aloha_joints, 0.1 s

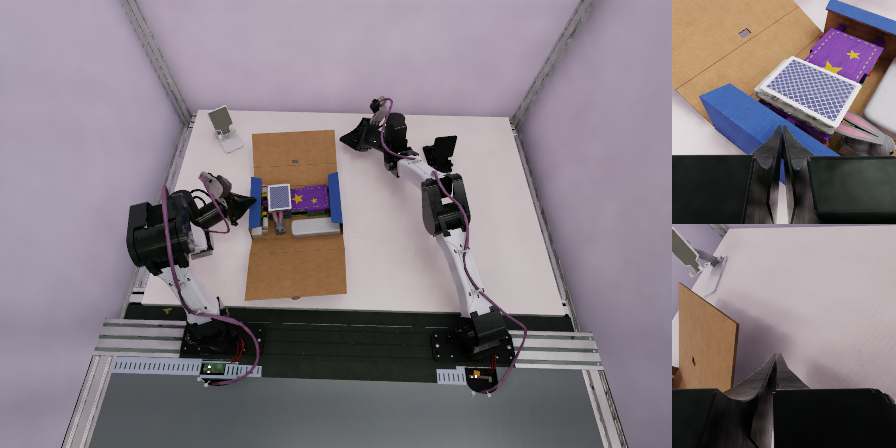R joints 18 162 130 22 -35 33, 633 21 52, 59 80 -14, 58 -54 -61, 0. L joints 19 106 27 69 66 7, 369 277 79, 68 -73 -8, -73 -68 2, 0. Camera -187 29 930, 49 1 -87, 3 -100 0
[0.338, 1.842, 0.472, 1.200, 1.159, 0.125, 0.00, 0.316, 2.823, 2.260, 0.381, -0.605, 0.568, 0.00]

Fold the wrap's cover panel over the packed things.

[0.329, 1.875, 0.473, 1.076, 1.169, 0.137, 0.00, 0.348, 2.926, 2.414, 0.400, -0.608, 0.572, 0.00]
